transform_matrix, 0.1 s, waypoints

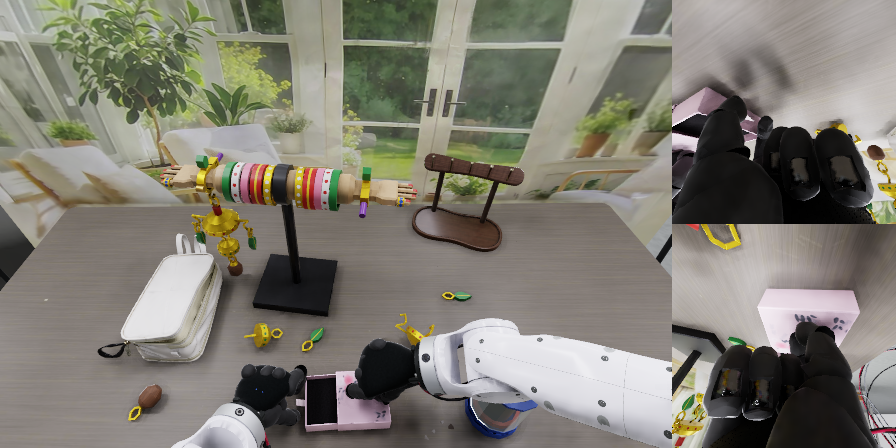R 341 -67 38, -22 14 -97, -50 -86 -1, 0, tips -5 -148 198, 1 -144 188, -10 -117 108, 4 -115 106, 15 -113 97. L 339 62 19, 3 -45 -89, 100 6 1, 26, tips -15 140 197, -4 161 185, -8 129 111, 4 125 96, 20 119 86. Camera 87 -21 690, 73 2 -68, 2 -100 -1
right matrix: 0.837 -0.502 -0.218 0.341 -0.484 -0.865 0.137 -0.067 -0.258 -0.009 -0.966 0.038; gripper: 0.000; thumb: -0.005 -0.148 0.198; index: 0.001 -0.144 0.188; middle: -0.010 -0.117 0.108; ring: 0.004 -0.115 0.106; little: 0.015 -0.113 0.097
left matrix: -0.051 0.998 0.033 0.339 0.889 0.060 -0.454 0.062 -0.455 0.006 -0.890 0.019; gripper: 0.026; thumb: -0.015 0.140 0.197; index: -0.004 0.161 0.185; middle: -0.008 0.129 0.111; ring: 0.004 0.125 0.096; little: 0.020 0.119 0.086

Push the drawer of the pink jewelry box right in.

right matrix: 0.837 -0.503 -0.216 0.339 -0.486 -0.864 0.130 -0.069 -0.252 -0.004 -0.968 0.035; little: 0.015 -0.113 0.096
left matrix: -0.054 0.998 0.022 0.338 0.885 0.058 -0.461 0.053 -0.462 -0.005 -0.887 0.018; gripper: 0.024; ring: 0.004 0.125 0.097
